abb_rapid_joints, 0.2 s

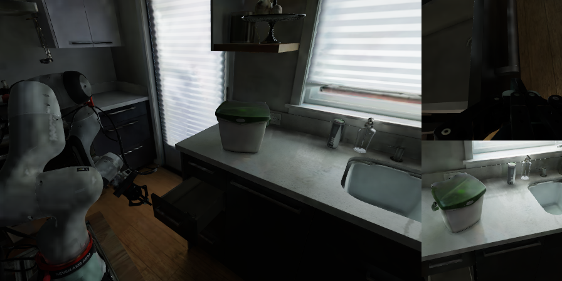R joints 72 39 -17 -134 -60 138 25, 345 233 -203, 48 -56 -67, -86 -14 -49, 0. Camera 27 -575 548, 61 66 -44, 73 -68 -1
MoveAbsJ [71.7,38.7,-17.2,-133.5,-59.6,137.9,24.5], vmax, fine, tool0;
g_MoveTo 0.0;

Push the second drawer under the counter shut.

MoveAbsJ [69.0,42.0,-18.1,-128.9,-61.0,139.9,23.1], vmax, fine, tool0;
